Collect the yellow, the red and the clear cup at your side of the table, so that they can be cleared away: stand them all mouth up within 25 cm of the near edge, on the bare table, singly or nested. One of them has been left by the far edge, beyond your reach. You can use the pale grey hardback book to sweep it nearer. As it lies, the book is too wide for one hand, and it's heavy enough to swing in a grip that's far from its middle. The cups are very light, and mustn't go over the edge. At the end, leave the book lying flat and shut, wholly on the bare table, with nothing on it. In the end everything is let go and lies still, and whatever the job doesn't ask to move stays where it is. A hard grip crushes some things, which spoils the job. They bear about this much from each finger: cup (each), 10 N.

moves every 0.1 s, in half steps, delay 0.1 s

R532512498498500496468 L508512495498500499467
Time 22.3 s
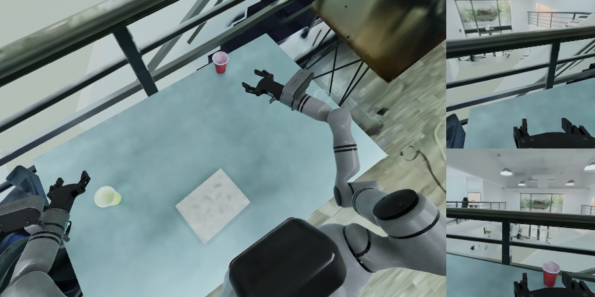C570 R522663374428527564566496575064e590653271 L388661284474556578595503530065e444646192

R564524498493502491468 L515524490497500501467
R600536499487506483479 L521536484495502501479
R611542496483506478495 L523542481493502500495
R625544497481508470500 L524546479492502502500
R628548496477508468500 L529550478489502503500
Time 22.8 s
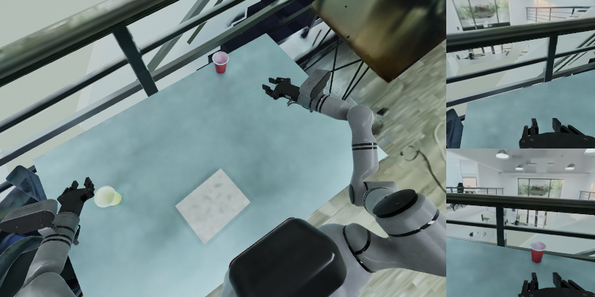C570 R545672373436545562568496573033e600649272 L393670281474559576596506528032e448649190

R630544496476508465500 L530554476487502502500
R632546497473508463500 L532556477487502502500
R630544496476508462500 L529552478487502502500e519510472
R628542496476508465500 L528548480490502501500e515506467
R619540496480506472500 L517540475492500502500
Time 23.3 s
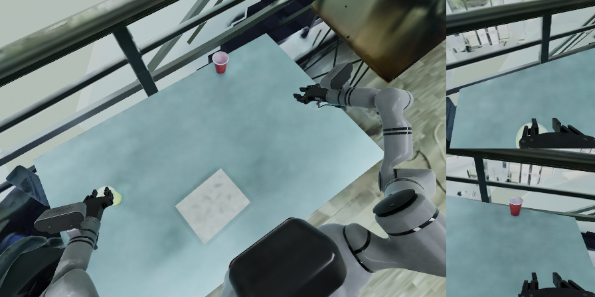C570 R578685371459575552571491570032e613639278 L401682276475567570596511524032e454653185

R613536497484504476500 L517536480495500501500
R591528496489504484500 L517530487497500501500
R574522497493504489500 L516528489497500501500e506500474
R538512499496502495500 L510516492e497496477
R512502503 L498504492
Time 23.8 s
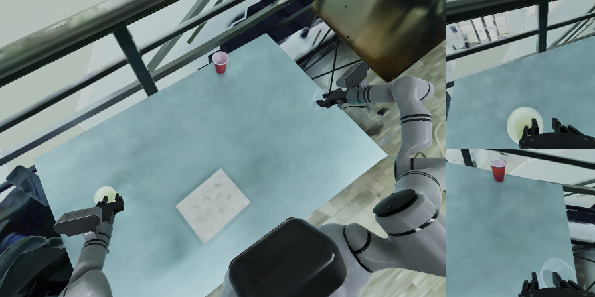C570 R599692370471584545572488569032e617632282 L405690273475569568596512524032e458654181

L497498498
hold
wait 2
R494522510 L492524514
R487548518 L485548529
R482554515 L491552534
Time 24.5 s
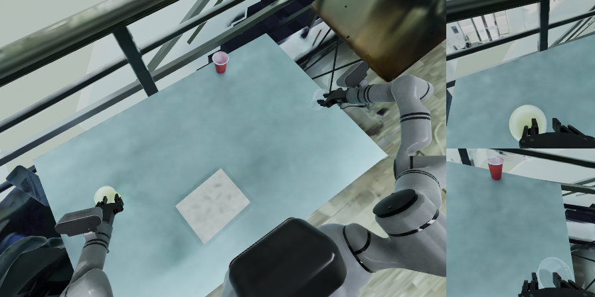C570 R597697373471584545571488569032e616632283 L403696275474569568596512524032e457653181

R485546514500498500500 L492540533498500499500e482494510
R490526508 L498522520e481492500
R495510501 L496502507
hold
hold
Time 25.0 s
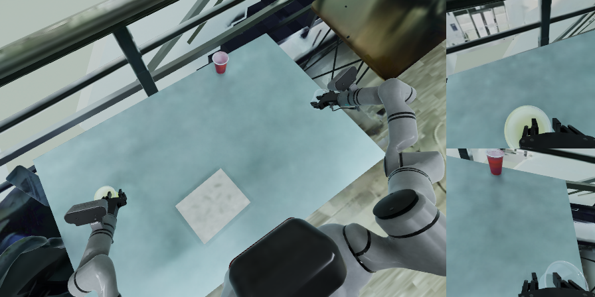C570 R596702375470584545571488569032e613633285 L402700279474570567596512524032e455653183

hold
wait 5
R500500500500500500474 L500500500500500500474
R500500500500500500474 L500500500500500500474
R500500500500500500485 L500500500500500500485
hold
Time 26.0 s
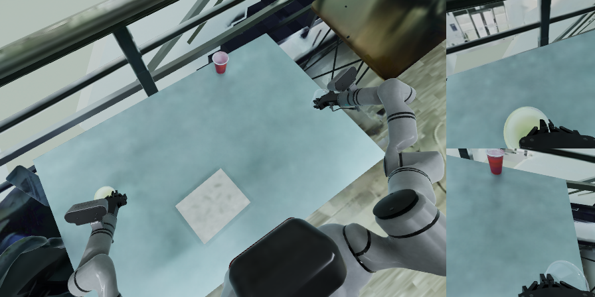C570 R596702375470584545571488569004e613633285 L402700279474570567596512524004e455653182

hold
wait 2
R504480493 L505474484
R505462487 L510446471
R517458471 L520456435
R525462454 L533478408
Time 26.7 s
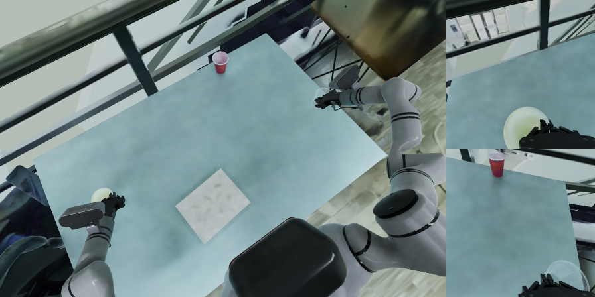C570 R596696372470584545571487570004e616633281 L405691273474568568596513523004e458652176

R534480434 L540500382e551492393
R538492425 L544504375e565480383
R541502415 L545510369500498500500
R539502414497504501500 L546506371
R536504419 L546506371
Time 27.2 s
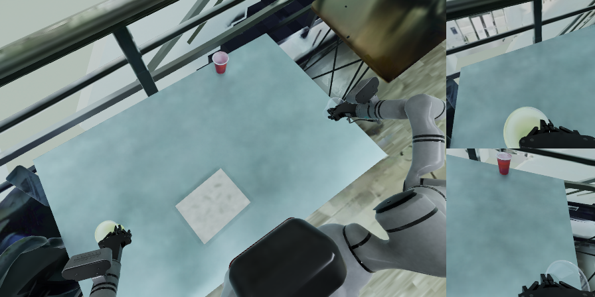C570 R606693352471584545571487569004e622635265 L418691240474568569596514523004e476645151

R532506426 L543504372
R528514437 L542506381
R524524447 L540508389
R517530464 L530524413
R509530477 L520538435500496496500
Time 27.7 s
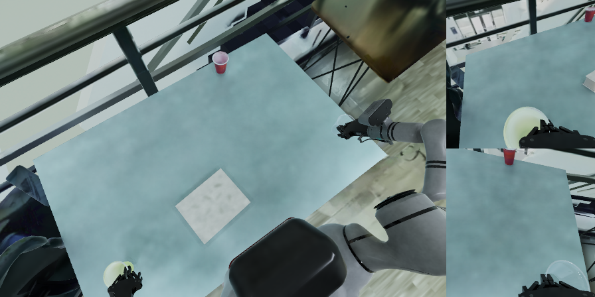C570 R612697339471584545571488569004e624637253 L427694216474569568596514523004e494634138

R504526486 L513538466
R503524490 L507534483
R505514496 L504516498
R502504497
hold
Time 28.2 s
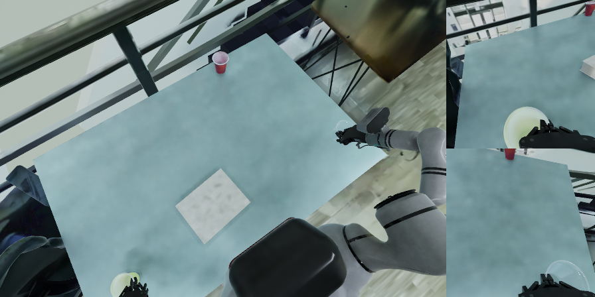C570 R613702337471584545571488569004e622638250 L428700211475569568596512523004e498633138

hold
R501500498500500500540 L502500501500500500540
R501500498500500500540 L500500500500500500540
R500500500500500500540 L500500500500500500540
R500500500500500500530 L500500500500500500528
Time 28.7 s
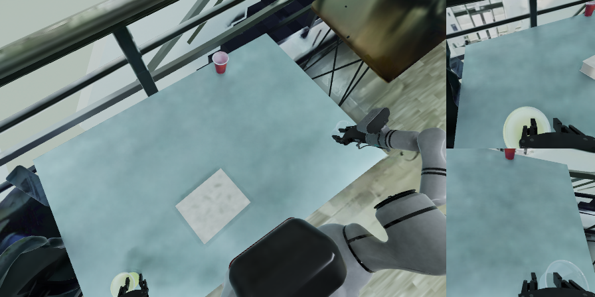C570 R613702337471584545572488569052e622638250 L429700211475569568596512523052e498633139

R500500500500500500518 L500500500500500500517
R500500500500500500507 L500500500500500500507
hold
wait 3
R498466499 L500476500
R497434498 L500452500
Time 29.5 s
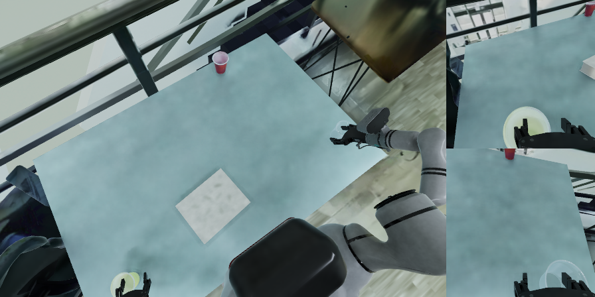C570 R612700337471584545572489569064e623638250 L429698211475569568596512524063e497632137

R466434475496494500500 L518444506496508495500
R436450448489490503500 L539444513491516488500
R412482429483484506500 L553470520487524483500
R405504425480482507500 L561496527483530481500
R398512421475478506500 L561508527480530479500
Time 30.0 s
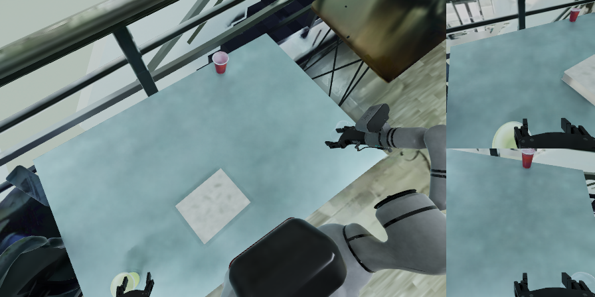C570 R595690324464587533565499576064e625635249 L439689215493576565599500511063e486627132

R397512423474478508500 L556508526480530479500
R396510424473476510500 L553510524480528479500
R396510424471474510500 L551510523478526478500
R396508424471474510500 L550510525477522477500
R396508424471474510500 L552508526477518477500
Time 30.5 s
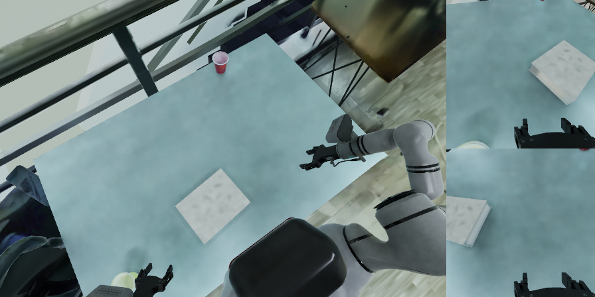C570 R568693303453588500548525584064e621639256 L454692222524585547597476494063e460628137

R396508424472474511500 L555508528477514477500
R396508424472474511500 L559510530476508474500
R396508424473476510500 L561508534477502472500
R395508426476480509500 L566508537480498472500
R402508430480482507500 L566508537485496475500
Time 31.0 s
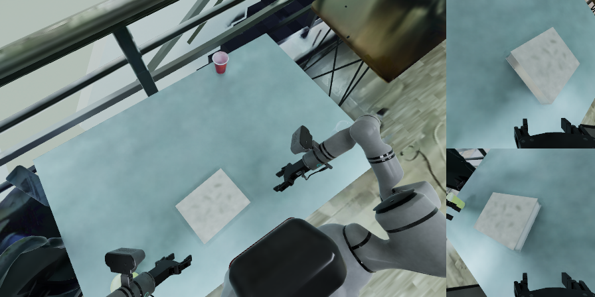C570 R542696283449580468526550583064e611645266 L470695229547584527587451500063e442634154

R407508433483486506500 L566508534485496477500
R422506447490490506500 L557506529490496482500
R437504458492494505500 L547506526495498488500
R467502478 L524504514
R490500494 L508500507
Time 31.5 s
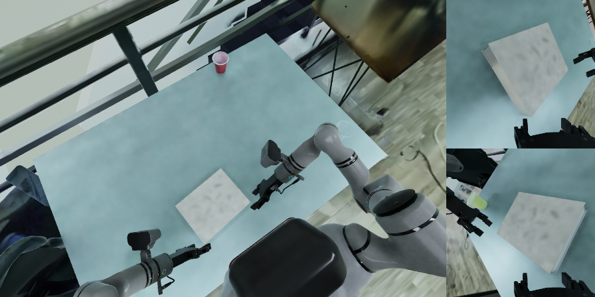C570 R524697270449574456518559579064e600651269 L483696235558578522579439507063e441640165

hold
hold
hold
R499516502 L499516502
R496530502 L501532503
R496540500 L502544504
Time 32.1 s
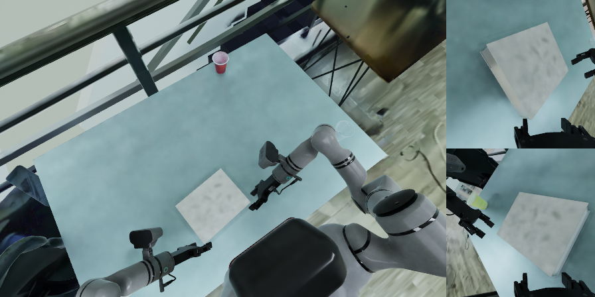C570 R524700271449574457518558579064e599651268 L482700235558579523580440507063e442641166

R496544500501500498500 L504546505497500501500
R491532492 L509534508
R485518486 L515520514
R485508486 L515508514
R490504489e504496505 L512502512
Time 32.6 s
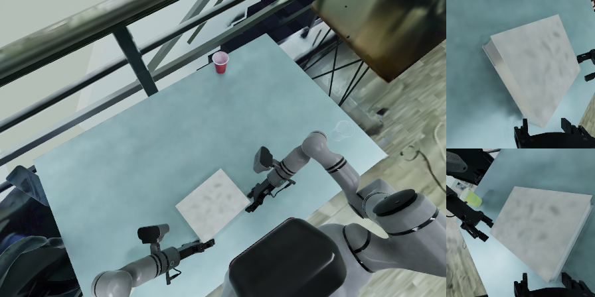C570 R521707269450575457518558579064e597653266 L485707238557579522580440508063e445644168

R488496488e507496509 L512496512
R490490489 L515490514
R485486486 L518488517
R481482482 L523484523
R482484480497496505500 L521484519
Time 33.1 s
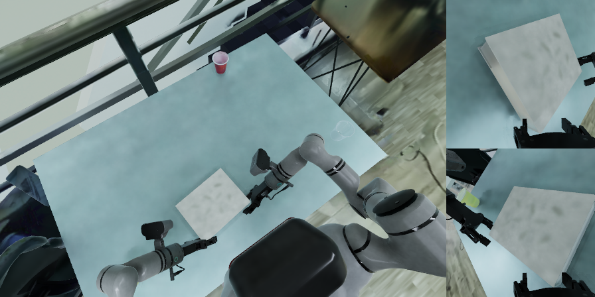C570 R520707268451577459522556580065e597653266 L486707239555581519581442510065e445645171

R483484478496494507500 L519484518508502495500
R483484478496496507500 L520484517506500494500
R483484478496496507500 L520484517506500494500
R483484478494496506500e501498505 L520484517508502495500
R483484478494496506500e501498505 L520484517508502495500
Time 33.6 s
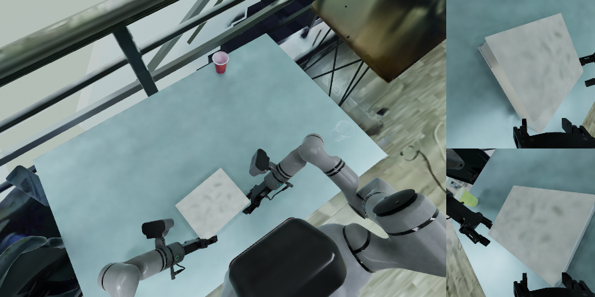C570 R520707268452578459522555580065e597653266 L486707239555582519582443510066e445645171

R483484481495496509500 L520484517506502494500
R483484481495496509500 L520484517507500492500
R483482481493496508500 L520484517507500492500
R483482481494496506500 L522484518507500492500
R484484479496496507500 L522484518507500492500
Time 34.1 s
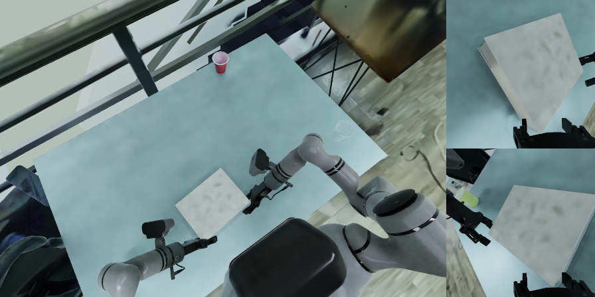C570 R520707268452577459522556580065e598652267 L486707239554582519582443509066e445645171

R484484479496496507500 L522484518506500494500
R483484481496496507500 L522484518506500494500
R483484481496496507500 L521484515507502492500
R483484481496496507500 L521484515507502492500
R483484481496496507500 L522484518507500492500
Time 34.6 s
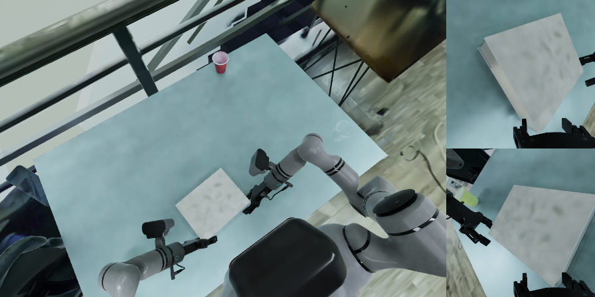C570 R520707268452578459522556580065e597652267 L486707239554582519582443509066e445645172

R483484481496496507500 L522484518506500494500
R482472483496496507500 L519474518506500494500
R480462486496496507500 L517462522507500492500
R478450490495496509500 L516450524507502492500
R477442488495496509500 L515444523507502492500
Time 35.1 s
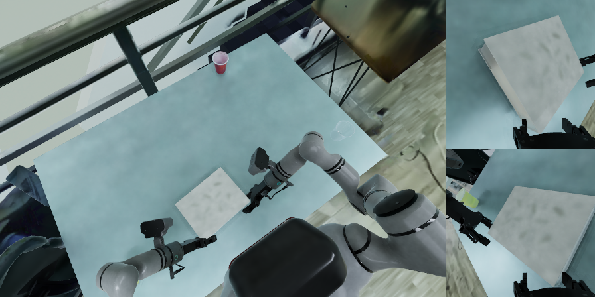C570 R520704269452578459522556580065e597652270 L485703241554582520582443510066e443644173

R473434491495494509500 L511434528507502492500
R471428494497494510500 L508428530506502494500
R463420504498494508500 L504420537508504495500
R458418508496494507500 L498416543509504493500
R452420518497492510500 L491420550509504493500
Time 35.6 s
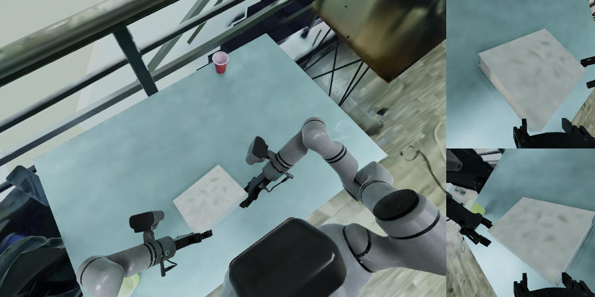C570 R515689274452578459523556580065e592648280 L481689246554582520582444511066e436639181

R448424521497492510500 L488424556507504492500
R443432526498494508500 L485430561507504492500
R441436530498494508500 L480436565507504492500
R438444533497494510500 L478444568509504493500
R436452537497494510500 L474450571509504493500
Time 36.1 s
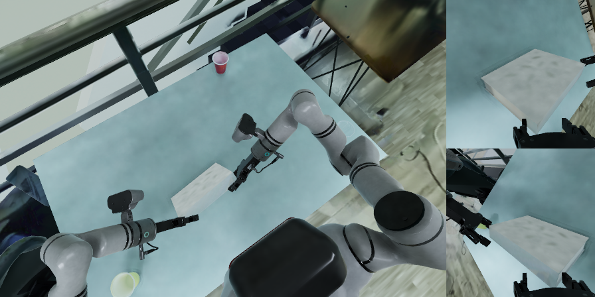C570 R503676288452577459522556580065e580639295 L469676260554582520582443511066e429630195

R437462535498494508500 L476460567507504492500
R438470533498494508500 L479468567507502492500
R443476529498496508500 L486474559509502493500
R446478524498498508500 L489476554508502495500
R454480515497498510500 L495478548508502495500
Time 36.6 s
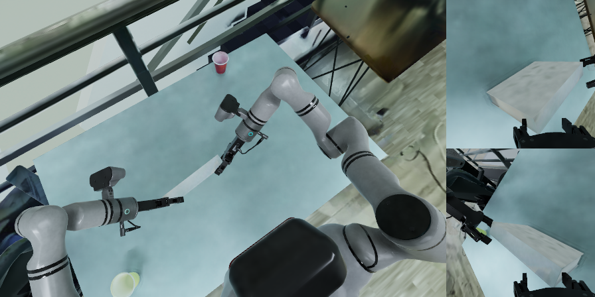C570 R494674298453577458522556580065e572632302 L460674270555581520581443511066e427623204

R460482509497496510500 L501480542508504495500
R470482499498496508500 L512482530509504493500
R477480491498496508500 L520480521509502493500
R480482486498496508500 L522482518509502493500
R481482484498496508500 L521482519509502493500
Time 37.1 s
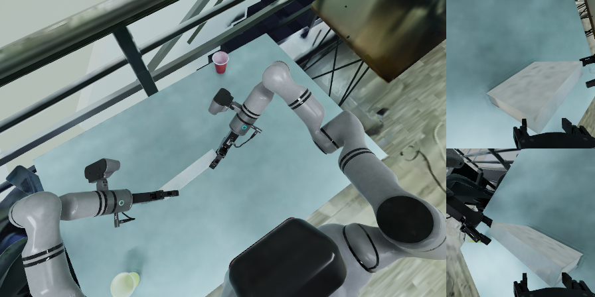C570 R492675301452577458521556580065e568629304 L457674273554582519582443510066e427621209

R481482484498498508500 L521482519507502492500
R481482484498498508500 L521482519507502492500
R483482485498496508500 L522480518509502493500
R483482485498496508500 L522480518509502493500
R483482485498496508500 L522482518509502493500
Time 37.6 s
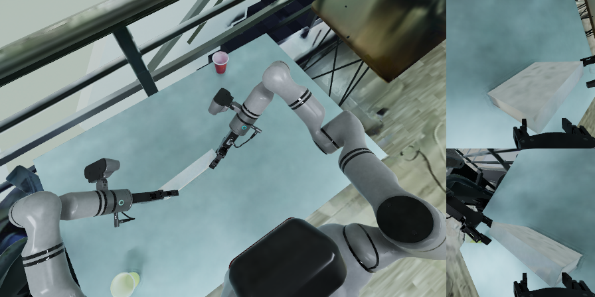C570 R492674301452577459522556580065e568629304 L457674273554582519582443510066e427621209

R481482484496496507500 L522482518509502493500
R481482484496496507500 L522482518509502493500
R483482485497496510500 L522482518507502492500
R483482485497496510500 L521480519507502492500
R484482484498496508500 L521480519509502493500
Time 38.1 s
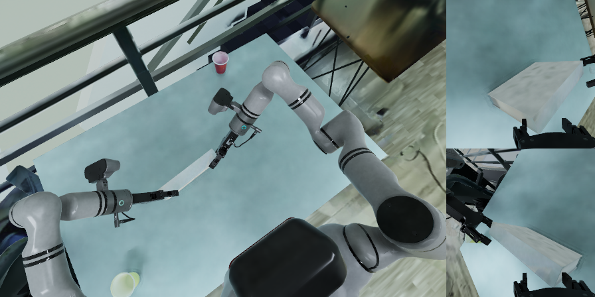C570 R492674301452577458521556580065e568629304 L457674273554582519582443511066e427621209

R482482483498496508500 L522480518509502493500
R482482483496496507500 L522482518509502493500
R484482484496496507500 L522482518509502493500
R482482483495496509500 L522480518509502493500
R482482483497496510500 L522480518507502492500
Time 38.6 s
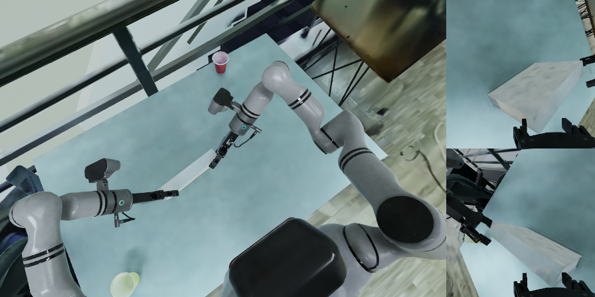C570 R492674301452578458521556580065e568629304 L457674273554582519582444510066e427621209

R482482483498496508500 L520482517507502492500
R482482483496498507500 L520482517509502493500
R482482483496498507500 L522482518509502493500
R482482483497496510500 L522482518507502492500
R482482483497496510500 L520480517507502492500
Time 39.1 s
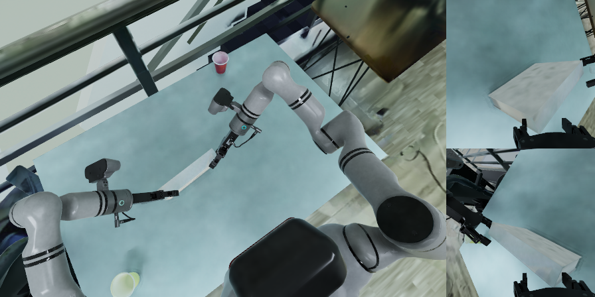C570 R492674301452578459522556580065e568629304 L457674273554582519582443511066e427621209

R484482484496496507500 L522480518509502493500
R482482483496496507500 L522480518509502493500
R482482483496496507500 L520480517509502493500
R482482483495496509500 L520482517509502493500
R482482483497496510500 L520482517509502493500
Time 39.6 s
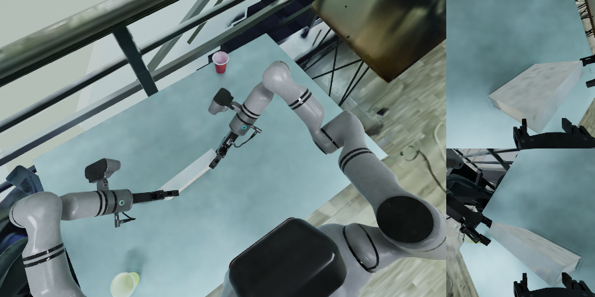C570 R492675301452577459522556580065e568629304 L457674273554582519582444510066e427621209

R482482483498496508500 L519482518507502492500
R482482483496496507500 L519482518507502492500
R482482483496496507500 L522480518509502493500
R482482483496496507500 L523480516509502493500
R482482483498496508500 L522480518507502492500
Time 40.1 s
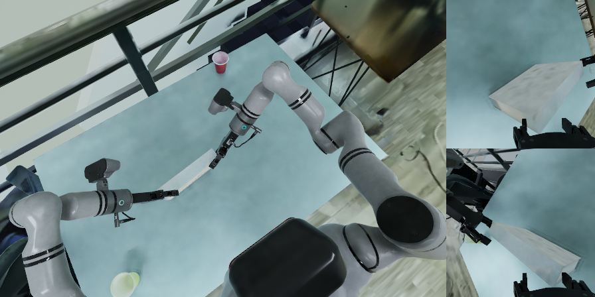C570 R492674301452578459522556580065e568629304 L457674273554582519582444510066e427621209

R481482484497496510500 L522480518507502492500
R485488486495496509500 L520486517509504493500
R486492485496498507500 L519492516509504493500
R479490492496498507500 L512490523507502492500
R472488500496496507500 L506488529507500492500
